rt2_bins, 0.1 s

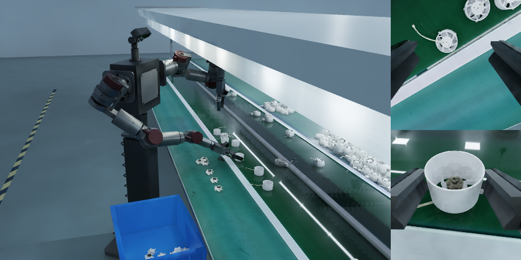R 544 87 29, 67 56 -48, 64 -77 -1, 52. L 319 469 192, 1 0 -100, 0 -100 0, 66. Camera 934 -1742 871, -32 88 -34, 94 34 0

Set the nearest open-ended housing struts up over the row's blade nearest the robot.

0 127 128 132 128 128 128 121 127 127 131 128 128 127 96
